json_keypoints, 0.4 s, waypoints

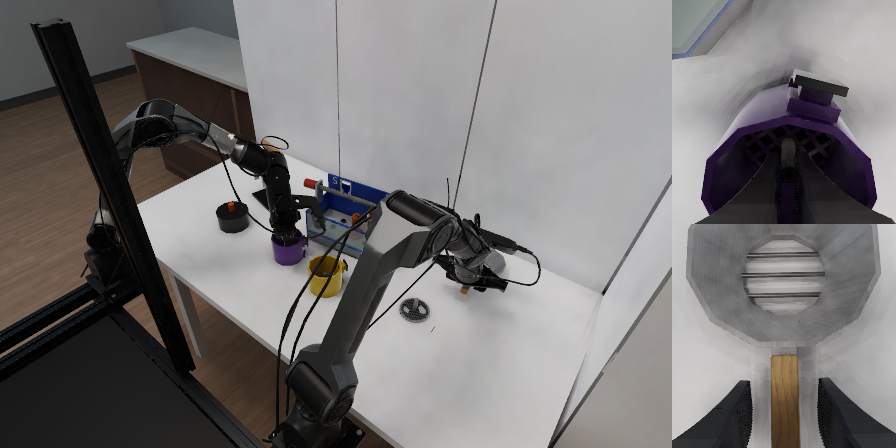R 482 -353 37, 49 4 -87, 7 -100 0, 39. L 310 69 46, 4 -2 -100, -61 -79 -1, 9. Camera -252 -534 764, 61 48 -63, 62 -78 0
{"right": {"points": [423.6, -358.1, 141.4, 480.2, -323.6, 37.0, 484.6, -382.9, 36.8]}, "left": {"points": [305.9, 70.6, 165.7, 301.7, 57.0, 45.7, 319.3, 80.0, 45.9]}}

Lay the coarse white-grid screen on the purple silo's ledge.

{"right": {"points": [423.5, -358.1, 141.3, 481.5, -343.3, 36.8, 482.9, -363.3, 36.7]}, "left": {"points": [305.8, 71.0, 165.3, 296.5, 50.9, 45.2, 323.5, 86.7, 45.5]}}
